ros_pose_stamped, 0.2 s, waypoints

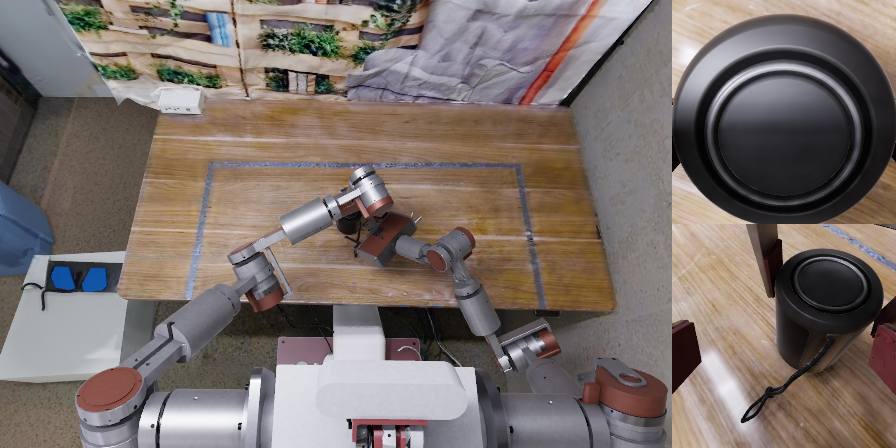R 497 -8 119, 51 58 -64, 76 -65 1, 84. L 563 18 85, 13 6 -99, 43 -91 0, 84. Camera 27 60 1254, 39 0 -92, 1 -100 0
right_pose: {position: {x: 0.4971, y: -0.0083, z: 0.1193}, orientation: {x: -0.821, y: -0.381, z: -0.389, w: 0.172}}
right_gripper: {position: 0.0836}
left_pose: {position: {x: 0.5634, y: 0.0179, z: 0.0845}, orientation: {x: -0.974, y: -0.217, z: -0.070, w: 0.016}}
left_gripper: {position: 0.0840}

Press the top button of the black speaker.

right_pose: {position: {x: 0.4973, y: -0.0083, z: 0.1193}, orientation: {x: -0.821, y: -0.382, z: -0.389, w: 0.171}}
right_gripper: {position: 0.0840}
left_pose: {position: {x: 0.5632, y: 0.0179, z: 0.0905}, orientation: {x: -0.973, y: -0.218, z: -0.071, w: 0.013}}
